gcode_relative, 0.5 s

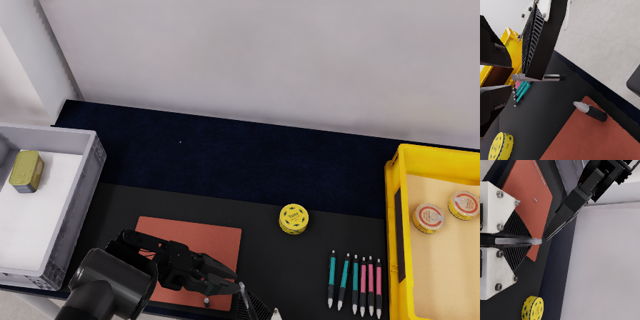R 421 14 88, 85 47 -24, 49 -87 0, 10. L 440 42 125, 7 -83 -55, 82 36 -43, 23. Camera 167 -16 1001, 54 9 -83, 16 -99 0

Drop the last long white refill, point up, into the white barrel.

T1 G91 G1 X0.0 Y0.0 Z0.0 A0.0 B0.0 C0.0 S0.0
T2 G91 G1 X1.2 Y88.6 Z10.2 A29.6 B-15.4 C-35.0 S25.8
